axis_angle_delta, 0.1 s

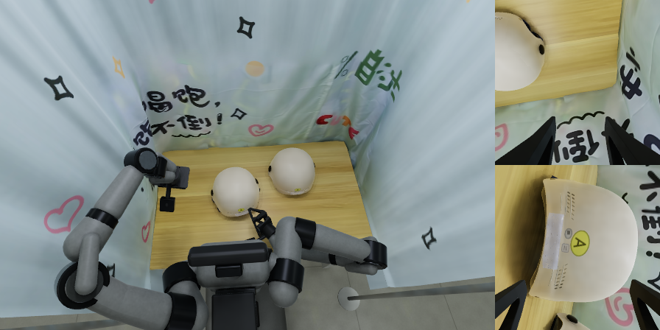R 237 -75 103, 75 58 -31, 25 19 95, 90. L 285 185 404, 25 12 -96, 11 98 15, 41. Camera -108 -45 1221, 47 -2 -88, -7 -100 -2

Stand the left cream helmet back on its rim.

done
